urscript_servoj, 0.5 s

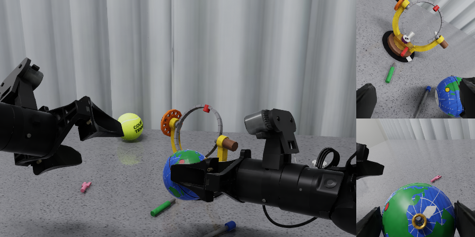R joints 28 74 -24 -50 -52 54, 240 -35 125, 44 89 -13, 83 -46 -31, 72. L joints -39 50 -34 8 13 -52, 238 111 163, 72 -56 -41, -23 -75 62, 84. Camera -311 -83 391, 94 12 -32, 13 -99 0
servoj([0.4879, 1.2934, -0.4199, -0.8644, -0.9038, 0.9383]) # right
rq_move(71) # right
servoj([-0.6888, 0.8674, -0.5979, 0.1342, 0.2230, -0.8993]) # left
rq_move(42) # left

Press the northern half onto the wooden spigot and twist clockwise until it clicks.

servoj([0.4878, 1.2986, -0.4220, -0.8669, -0.9009, 0.9392]) # right
rq_move(173) # right
servoj([-0.6484, 0.9320, -0.5641, 0.3335, -0.0887, -0.6102]) # left
rq_move(39) # left
